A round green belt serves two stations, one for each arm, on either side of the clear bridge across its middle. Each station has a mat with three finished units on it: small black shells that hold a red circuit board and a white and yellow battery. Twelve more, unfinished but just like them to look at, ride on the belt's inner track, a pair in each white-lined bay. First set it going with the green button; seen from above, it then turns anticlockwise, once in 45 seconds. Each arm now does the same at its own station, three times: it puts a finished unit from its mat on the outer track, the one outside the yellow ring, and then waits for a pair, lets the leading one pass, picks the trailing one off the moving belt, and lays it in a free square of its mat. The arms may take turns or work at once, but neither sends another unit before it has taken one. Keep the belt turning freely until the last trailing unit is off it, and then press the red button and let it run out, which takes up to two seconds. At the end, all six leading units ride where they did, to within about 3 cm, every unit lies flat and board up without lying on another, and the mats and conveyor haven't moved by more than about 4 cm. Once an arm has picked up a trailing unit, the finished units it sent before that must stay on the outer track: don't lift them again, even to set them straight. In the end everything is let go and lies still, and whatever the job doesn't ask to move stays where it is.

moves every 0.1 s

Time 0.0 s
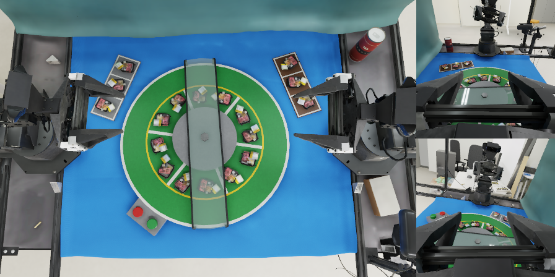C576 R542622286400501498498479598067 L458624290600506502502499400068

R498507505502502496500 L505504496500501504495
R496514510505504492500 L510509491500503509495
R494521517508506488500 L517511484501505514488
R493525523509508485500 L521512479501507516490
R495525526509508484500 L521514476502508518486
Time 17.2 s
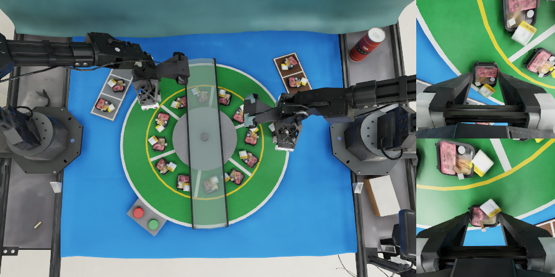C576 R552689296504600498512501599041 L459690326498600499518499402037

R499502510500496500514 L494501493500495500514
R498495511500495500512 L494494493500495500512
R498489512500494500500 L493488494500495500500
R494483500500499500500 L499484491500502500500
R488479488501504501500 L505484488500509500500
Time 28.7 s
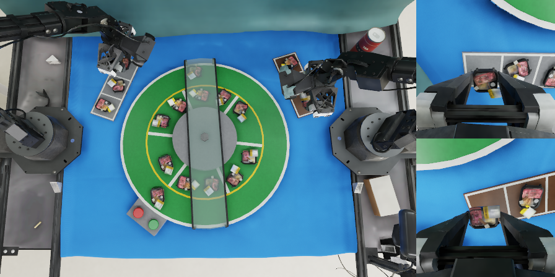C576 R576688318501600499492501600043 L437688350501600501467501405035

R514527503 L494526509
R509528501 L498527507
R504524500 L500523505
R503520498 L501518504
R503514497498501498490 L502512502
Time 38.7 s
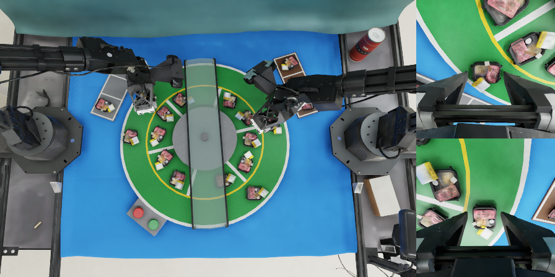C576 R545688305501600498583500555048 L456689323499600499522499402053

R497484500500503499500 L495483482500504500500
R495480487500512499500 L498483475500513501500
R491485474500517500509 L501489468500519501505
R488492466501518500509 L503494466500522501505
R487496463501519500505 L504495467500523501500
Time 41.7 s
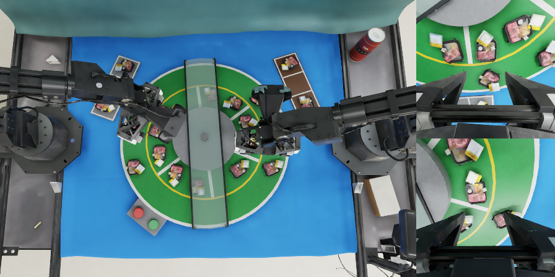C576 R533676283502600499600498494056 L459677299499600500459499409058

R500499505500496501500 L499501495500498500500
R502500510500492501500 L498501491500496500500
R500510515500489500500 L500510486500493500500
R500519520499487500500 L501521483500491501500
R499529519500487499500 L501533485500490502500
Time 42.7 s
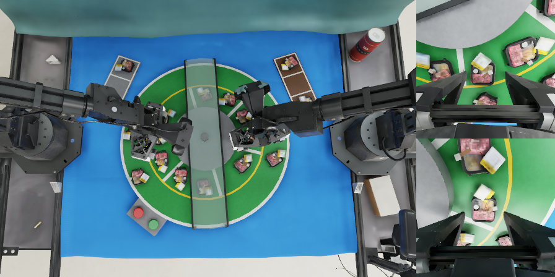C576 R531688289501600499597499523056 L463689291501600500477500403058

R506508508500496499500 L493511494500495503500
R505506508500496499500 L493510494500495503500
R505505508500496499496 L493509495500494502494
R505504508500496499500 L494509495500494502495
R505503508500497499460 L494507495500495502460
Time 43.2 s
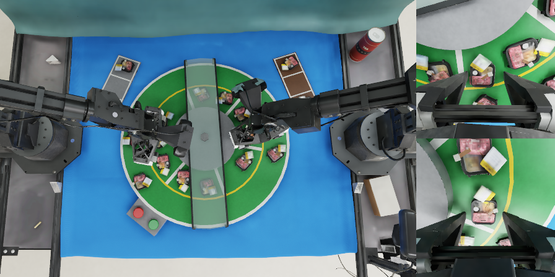C576 R531690292501600499595500530053 L463690288501600500484500401053

R505503508500496499460 L493507494500495503460
R504503509500496499460 L493507494500495503460
R504502509500496499465 L494507495500495503463
R502497509500496498465 L497500495500495503464
R499491509499496498465 L499494495500495503463
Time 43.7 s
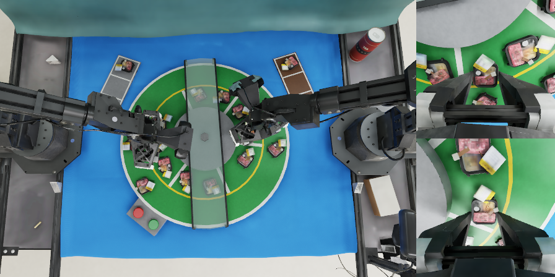C576 R531689294502600499593499537036 L463690285500600500491500400037

R499481511499497500490 L501484497500495502490
R499474512500498501490 L501475500500496501490
R505470517 L493472509
R510469522 L487473518
R508479518 L489483516
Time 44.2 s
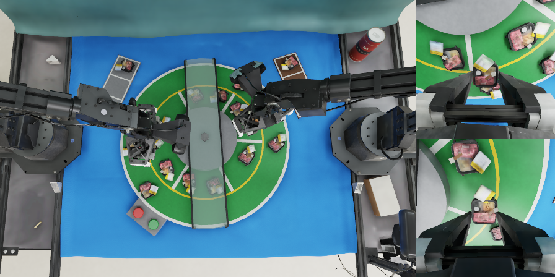C576 R533680300503600498592498540036 L461679287499600499494499400037

R504488510 L492494511
R501494503 L494501505
R500496501 L495503503
R500496501 L495503503
R500496501 L495503503
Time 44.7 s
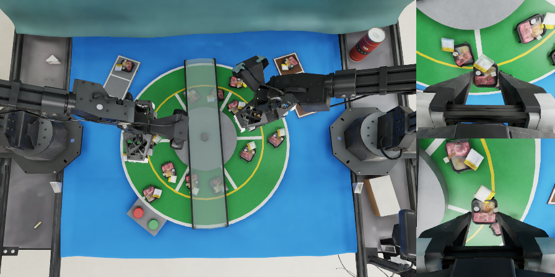C576 R534679301503600498592498540036 L460678288499600499495499400037

R500497501 L496502503
L498501503
L499501501
hold
hold
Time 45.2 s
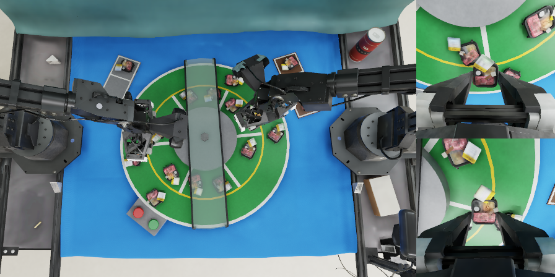C576 R534678301502600498592499540036 L460679289498600499495499400037

hold
hold
hold
hold
hold
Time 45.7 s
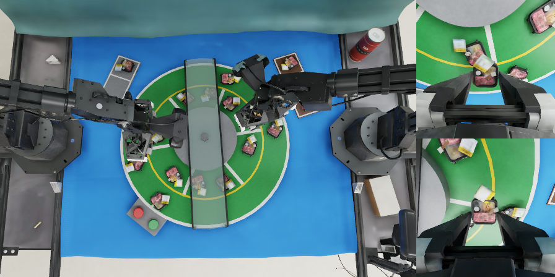C576 R534678301502600498592499540036 L460679289498600499495499400037

hold
hold
hold
hold
R505501510500492500490 L496501512
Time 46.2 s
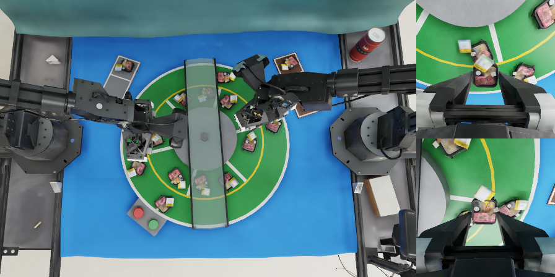C576 R534678301502600498592499540036 L460679289498600499495499400037

R510502520500484500490 L493502523
R518503527500481500490 L487502532
R524503528500481500490 L481503534
R528504527500480500490 L477504533
R529505526500480500490 L475504532500500499490
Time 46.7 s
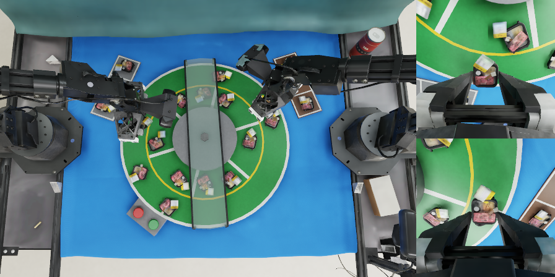C576 R543679312502600498573500568036 L452680302498600500495499400037

R529506526500480500490 L475505532
R530506526500480500490 L474505532
R530506526500480500490 L474506532500500500490
R531506525500481500490 L474506531
R530507524500481500490 L474506530
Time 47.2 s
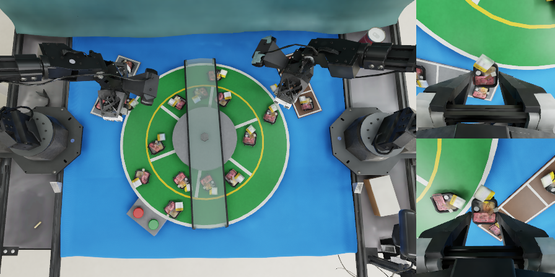C576 R557681323502600497546501589036 L441682317499600500493500400037

R531507524499480500490 L474506530499500500490
R530507523499480500490 L474506529
R529508522500481500490 L475507528
R527513518500481500490 L475513524500500501490
R527518516500480500490 L475518522
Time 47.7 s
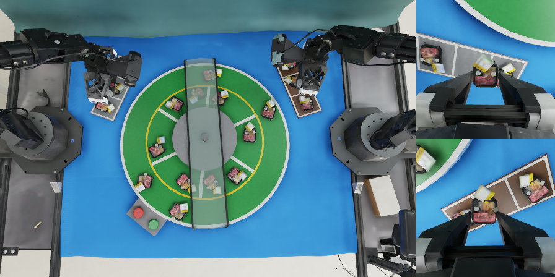C576 R570684333501600498513502599036 L430685329500600500492500400037

R523523511499480499490 L480523517
R520526507498481499490 L483526513
R512528504498487499490 L491527508
R506528504498494499490 L496527507
R502524501 L499522504
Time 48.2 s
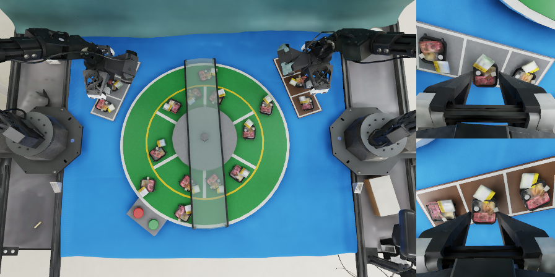C576 R577693337501600498491502600036 L425693335500600501492501400037

R502519499 L499518502
R502513498 L498512499
R502508497 L498508498
R501506497 L497506498
R502506496 L497505497
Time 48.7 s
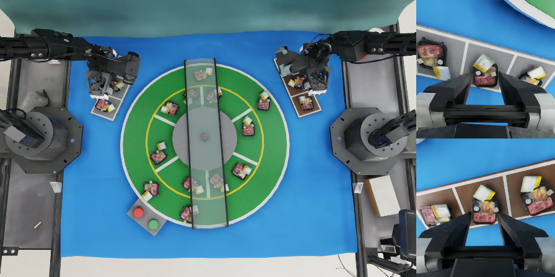C576 R576696337501600498491502600036 L426697336500600501492501400037

R501505497498501499514 L497505497498500501514
R502505496498501499514 L498505497498500501514
R501498498498500499512 L498498498498500501512
R500490500 L500489500
R497481509500493500500 L495480493500504500500
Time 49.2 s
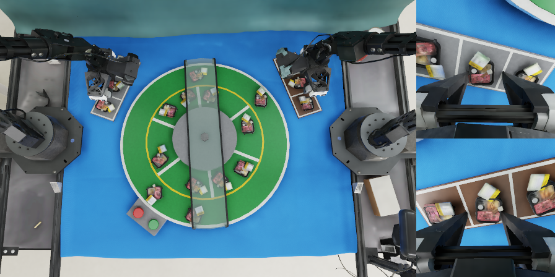C576 R577696336503600495490505599048 L424696335498600498492498400049

R493474519502487501500 L493473488502507498500
R490475528502482501510 L487480477501510499508
R489479531502481501510 L484488471500511499508
R492487524501487501506 L488495477500509500505
R493489520501489501500 L491493482500507500500
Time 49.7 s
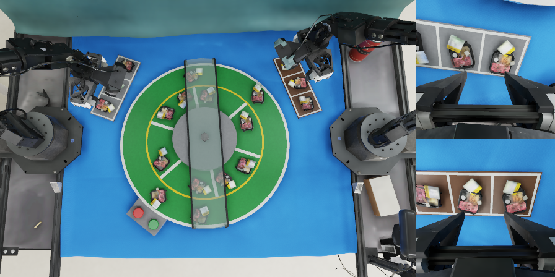C576 R575689345503600496466505594058 L419690326499600500480499402056

R493488519501489501500 L492491484500507500500
R493488518501490501500 L492490484500507500500
R494489516501492501500 L494491486500506500500
R495491512501494501500 L496494490500505501500
R495492510501494501500 L497495492500505501500
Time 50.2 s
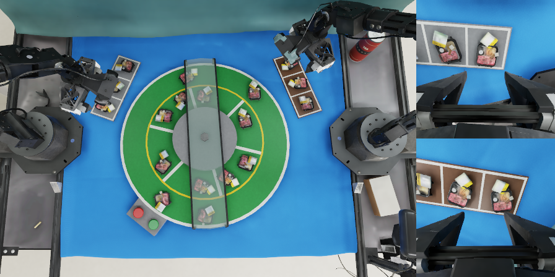C576 R574686350502600496453505588058 L416686321500600500473500404057

R496493510501493501500 L497495493500505500500
R496493510501492501500 L497495492500506500500
R496492510501492501500 L497495492500506500500
R496492510502492501500 L497495492499506501500
R496493508501495500500 L498496494499505501500
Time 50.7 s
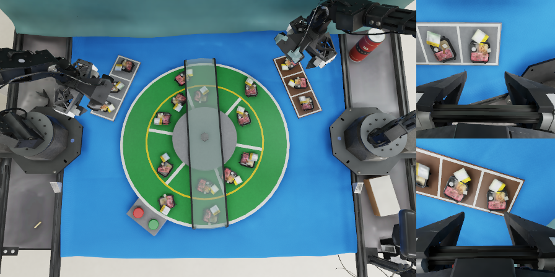C576 R573685352502600496443504582058 L414684319500600500467500405057

R497495506 L499498496500503501500
R497495506 L501499498
R497495505 L501500498
R497496505
R497496505
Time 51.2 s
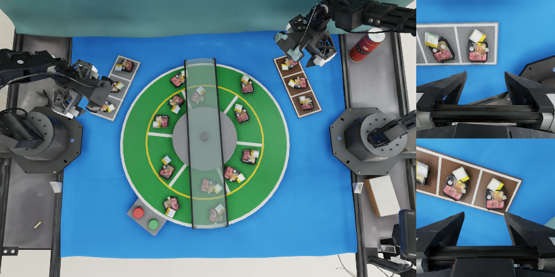C576 R573684353503600496442505581058 L414684318499600500465500406057

R498497503
R499498502
R499499501
hold
hold
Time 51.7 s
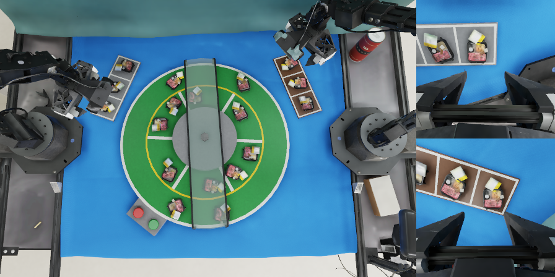C576 R573683353502600497442504581058 L414684317499600500465500406057

hold
R500509502501498501500 L503509503
R500519504500497501500 L505517505
R500529505500497500500 L506525506
R501534502499498499500 L505530504
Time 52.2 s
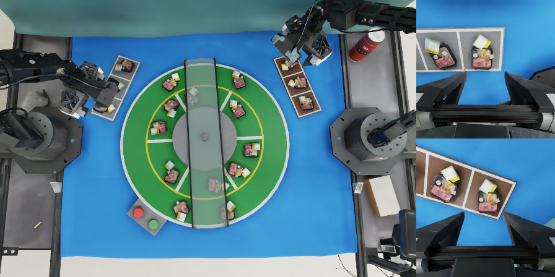C576 R572688356501600498439502579058 L416689319499600500465500406057

R501529500 L503526502
R502523497 L501521500
R503515496 L500513499
R503510495 L498508498
R503507495499500500494 L498505498499501500495
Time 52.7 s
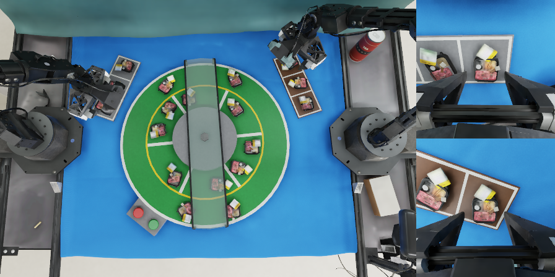C576 R571696357501600499438502578057 L417697321499600500465500406056

R503506495499500500494 L497505498499501500495
R503506495498500499460 L497504498499500500460
R503505495498500499460 L497503498500500500460
R503504496499500499461 L497502498500500500460
R503503496499500500465 L497502498500500500464
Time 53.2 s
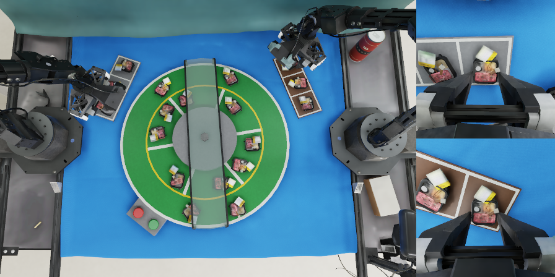C576 R571697356501600498438502578036 L417697320499600500465500406036

R501497498499500500465 L498497500500500500464
R500492500499501499465 L499491501500500500464
R498476499 L503477499
R495462498 L508464499
R488454488 L518458491
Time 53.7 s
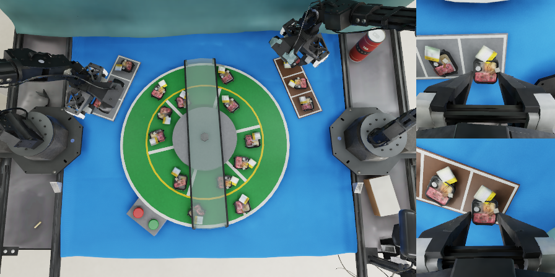C576 R572690355503600496439505579036 L418690319498600499465499406036

R482454476 L525458484
R485469481 L520472487
R491483491 L510486495
R497493500 L503494501
R498495502 L503496502
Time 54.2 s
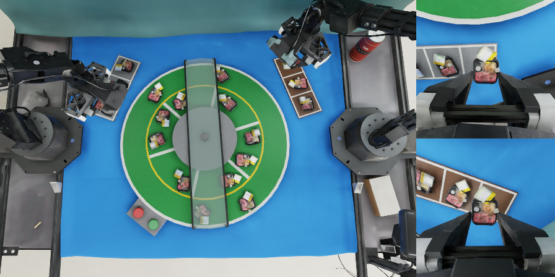C576 R568681349503600496438505578036 L423682315498600499464498407036

R498495502 L502496502
R498495502 L502496502
R498496502 L502497502
R499497501 L501498501
hold
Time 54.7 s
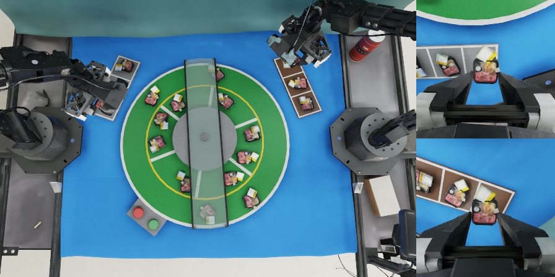C576 R567680350503600498438504578036 L424681315499600500464499407036

hold
hold
hold
R493500492500497501490 L503500500500495500490
R487500482500494500490 L505500501500492500490
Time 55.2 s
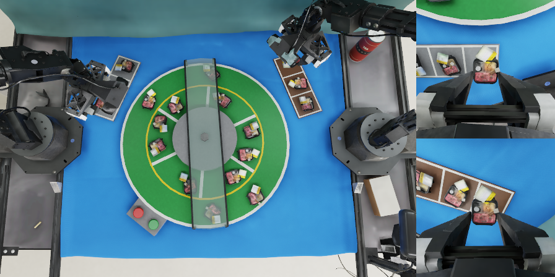C576 R567680350502600498438503578036 L424680315499600500466500406036

R485500471499492500490 L509501502499490500490
R487503463499491500490 L512502502499490500490
R491504460499491499490 L517502504500490500490
R493504459499492499490 L521502505500491500490
R494504458499492499490 L523502506500491500490
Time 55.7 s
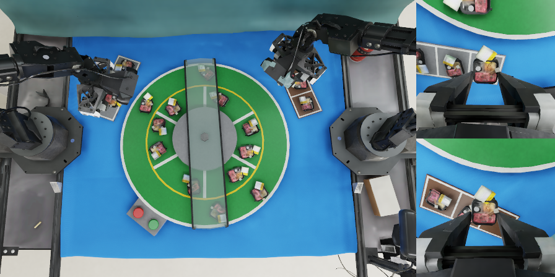C576 R561679335502600499428502569036 L431680318499600500485500401036

R494504458499492499490 L524502507500491500490
R495505458499492499490 L524502508500491500490
R495505458499491499490 L524502508499491500490
R496506458498491498490 L525501508500490500490
R496505459498492498490 L524501507500490500490
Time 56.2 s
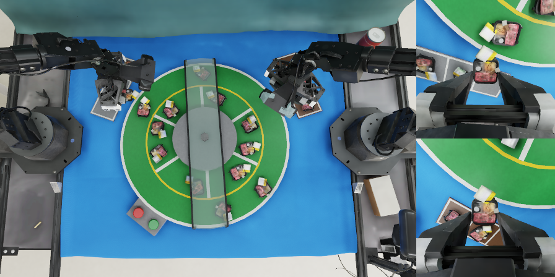C576 R557679318501600499420501560036 L441681322499600499502499400036

R497505459499492498490 L524501506500491501490
R497505459499492498490 L524501507500491501490
R498506460499491498490 L524503507500491500490
R498506461499491498490 L523505506500491500490
R500510462499492498490 L523506506500490500490
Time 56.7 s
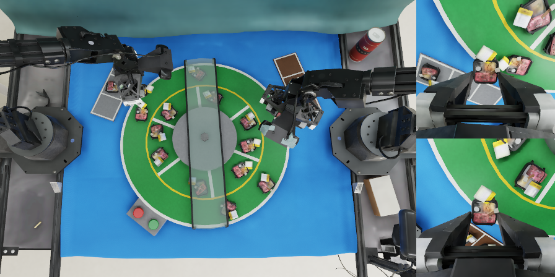C576 R555679304501600500414501551036 L450682326499600499517499402036

R501513463499492498490 L523506507500490500490
R503517470500491498490 L522506507500491499490
R503519476500491497490 L521507507500491499490
R502525488500493497490 L517510503500493499490
R501528497500494497490 L513514501500495499490
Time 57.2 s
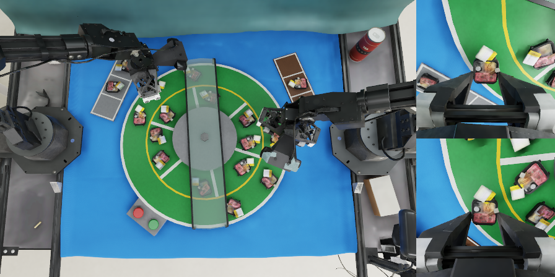C576 R553684292501600500408501539036 L459686330498600498534499406036

R501525504500495497490 L507512498501496500490
R503521506499495497490 L503508496501496500490
R505515508499496497490 L500504493500497499490
R506511509500496497490 L497503492500497499490
R507509509500496497490 L493502491500497500490
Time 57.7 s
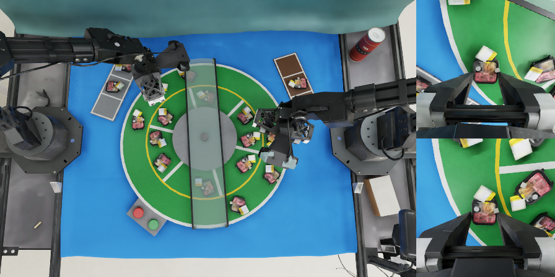C576 R552688295501600500405501532036 L459689329499600498541499409036

R506508510500496497490 L493500491500497500490
R506508510500496497514 L493499490500497500514
R505508510500496497514 L493498490501496499514
R504500510500495498512 L493491491501496499512
R504493511500494498500 L493484491501496499500
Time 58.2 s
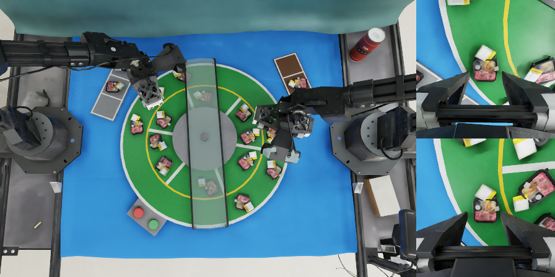C576 R552688299502600500403502525048 L457688326498600498547499412049

R498485499499497498500 L499482487500502499500
R491479487 L505484482500508500500
R485486475500501499510 L510490477500514500509
R481494467500502499510 L515492477501517498509
R479500464500501499506 L516492478501518498505
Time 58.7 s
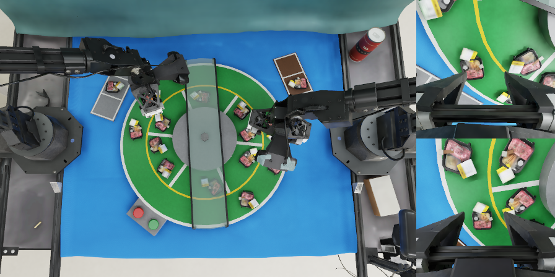C576 R548681293502600500404502526057 L459685319497600498538499407057

R478503465500501498500 L517491479501517498500
R479504465500501498500 L517488481501518499500
R480503468500501498500 L516488484500517499500
R487503478 L511491489500512500500
R489499482500501499500 L509493492500509500500
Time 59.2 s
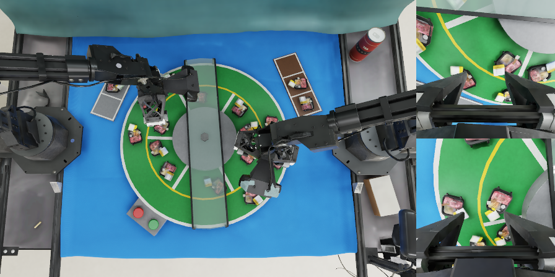C576 R538681278502600500404502529058 L466680311498600499515499401057

R491496485 L508493493500509500500
R491495485 L508493492500509499500
R492496486 L507494493500509499500
R495498490 L505496495500506500500
R496498493500501499500 L504496495500506500500
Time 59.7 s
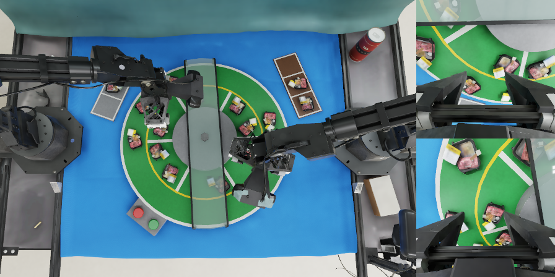C576 R535678273502600500405502530058 L469678309498600499505499400057

R497499494 L504497496500507500500
R497499493 L504498496501508500500
R496499492 L504497496501507499500
R496499492500500499500 L503497496500507499500
R496500494 L503497496500507499500
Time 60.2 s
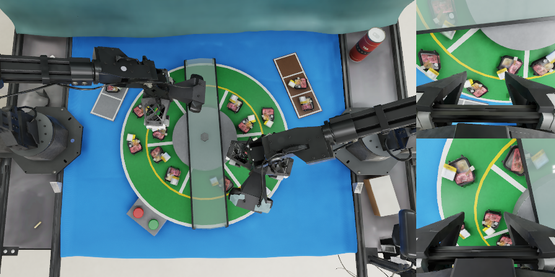C576 R533676270502600500405502532058 L470678309498600499497499400057

R498501496 L502497498500505499500
R500502498 L501498498
R500504498 L501498498
R500504498 L501498498
R501504499 L501498498
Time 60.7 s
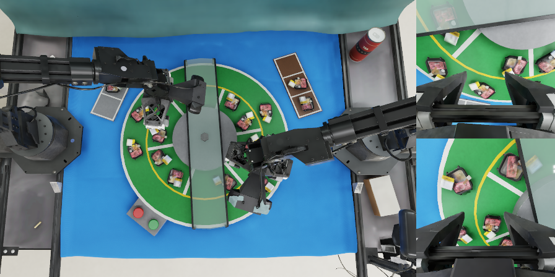C576 R533676270503600500405503532058 L470677308498600499494499400057

R500502499 L501498498
L501498498
L501498499
hold
hold
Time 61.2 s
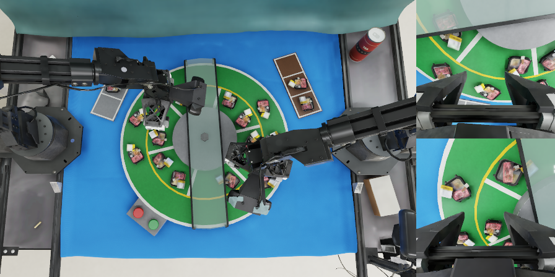C576 R533676270503600500405503532058 L470677308499600499493499400057

hold
hold
hold
hold
hold
